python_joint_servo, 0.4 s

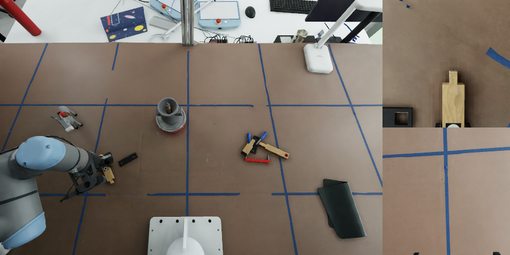R joints 92 -102 100 -87 139 1, 400 -827 210, 3 9 -100, -5 -99 -9, 88. L joints -25 -95 -107 -113 -107 76, 311 334 13, 0 0 -100, -51 86 0, 32. Camera 227 -15 696, 35 -1 -94, -1 -100 1
right.servo_j([1.613, -1.778, 1.737, -1.526, 2.433, 0.013])
right.gripper.move(0.088)
left.servo_j([-0.434, -1.659, -1.873, -1.964, -1.859, 1.328])
left.gripper.move(0.032)

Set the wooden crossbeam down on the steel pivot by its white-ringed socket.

left.servo_j([-0.439, -1.659, -1.875, -1.959, -1.864, 1.326])
left.gripper.move(0.000)
